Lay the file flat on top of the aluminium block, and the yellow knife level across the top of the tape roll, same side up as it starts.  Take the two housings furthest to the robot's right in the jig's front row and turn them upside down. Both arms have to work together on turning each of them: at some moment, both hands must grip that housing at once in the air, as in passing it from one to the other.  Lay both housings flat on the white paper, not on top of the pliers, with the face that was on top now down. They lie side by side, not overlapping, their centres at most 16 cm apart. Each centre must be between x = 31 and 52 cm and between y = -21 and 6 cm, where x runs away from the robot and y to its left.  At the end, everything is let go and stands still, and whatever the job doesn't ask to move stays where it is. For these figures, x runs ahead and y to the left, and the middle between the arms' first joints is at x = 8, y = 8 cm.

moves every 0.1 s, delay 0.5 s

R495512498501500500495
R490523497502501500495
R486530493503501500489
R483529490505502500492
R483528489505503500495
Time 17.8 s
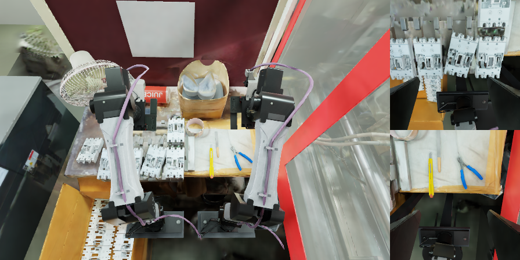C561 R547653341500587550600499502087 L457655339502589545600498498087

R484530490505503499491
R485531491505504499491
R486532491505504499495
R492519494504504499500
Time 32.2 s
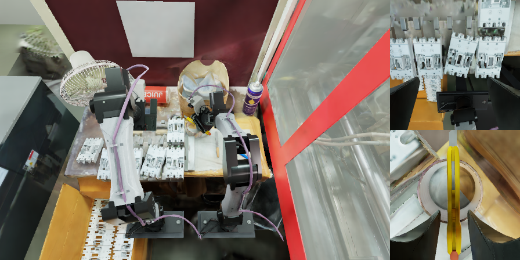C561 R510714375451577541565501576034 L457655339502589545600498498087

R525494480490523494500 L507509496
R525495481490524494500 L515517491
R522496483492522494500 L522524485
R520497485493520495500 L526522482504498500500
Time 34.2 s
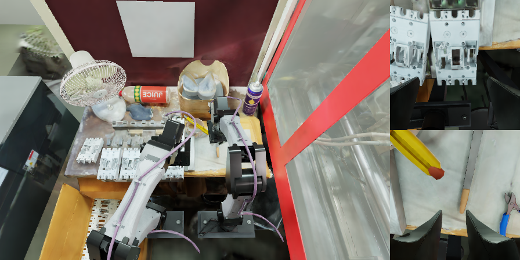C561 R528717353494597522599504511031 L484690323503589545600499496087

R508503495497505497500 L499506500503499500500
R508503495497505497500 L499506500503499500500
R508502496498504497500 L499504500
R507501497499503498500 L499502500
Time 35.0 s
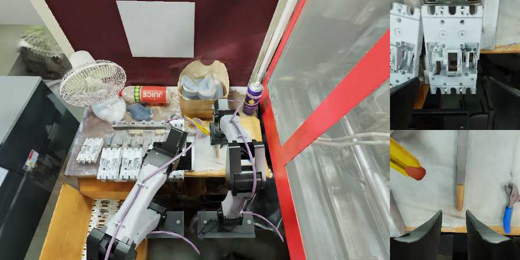C561 R530719350498599517600502502031 L484697322502589546600499498087

R505500498 L499498501
R503500498
hold
hold
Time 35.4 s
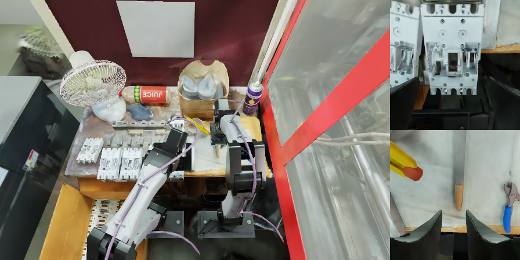C561 R531719350498599516600502501031 L484698322502588547600499498087

hold
hold
hold
R500503498504500500500 L502510500
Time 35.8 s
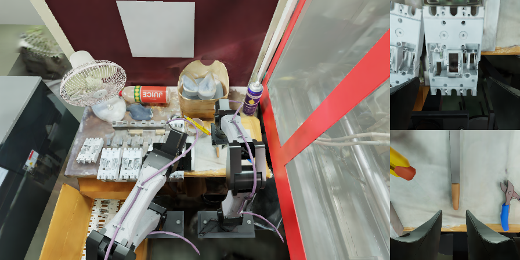C561 R532719350500599516600500500031 L484697322501588548600499499087

R500508496507500500500 L503520500
R501510495511500500500 L502525498
R501506497516500500500 L500523498
R500505499515500500500 L499520499
R500505499511500500500 L498519499
R499502501507500500500 L498514498
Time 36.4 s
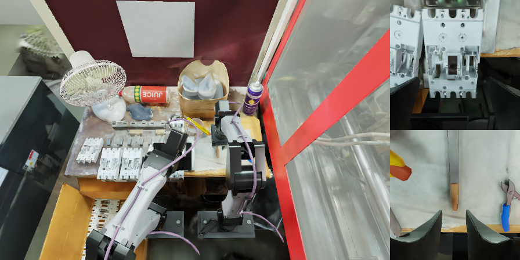C561 R532723348500599516600500500031 L485700323502587550600498499087

R499501503505499500500 L498508498499500501494
R499502504504499500500 L499503500499500500494
R498502504503499500500
R498502505
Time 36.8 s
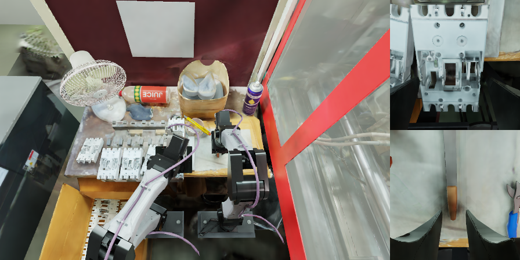C561 R533728346501596528600500499031 L485707323502587550600498499087

R498502508
R498502511
R498502514
R497502515
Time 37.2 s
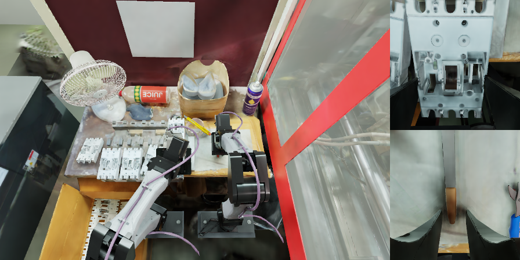C561 R533729346501595531600499499031 L485709322502587549600499499082

R497502512
R497502510
R497502508
R497502508
R497502508
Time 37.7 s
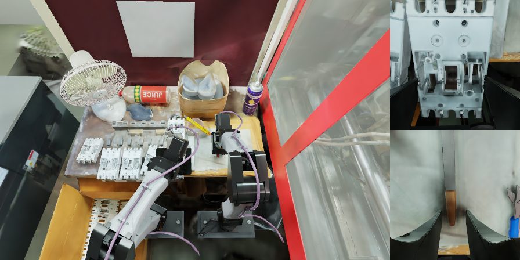C561 R533728347501595531600499499031 L485709322502587549600499499082

R497502508
R497502508
R497502508
R497502508
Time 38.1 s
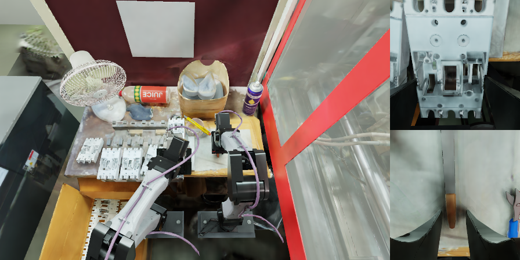C561 R533729348501595532600499499031 L485709322502587549600498499082

R497502508
R497502508501499501495 L500499500501500500460
R497502508501499501495 L500499500501500500460
R497502508501499501495 L500499500501500500460
R497502507501499501495 L500499500501500500460
R497502507501499501495 L500500500501500500460
R497502506500499501495
R497502505500499501495
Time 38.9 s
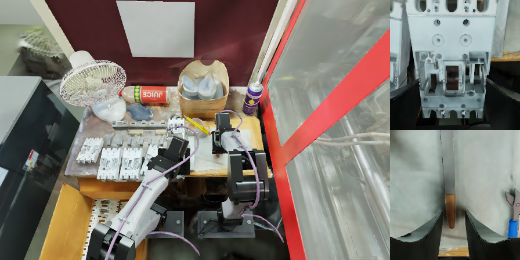C561 R533729348502595532600499499027 L485709322502587549600498498073

R497502504500499501495
R497502503500499501495
R497502503500499501495
R497502503500499501495
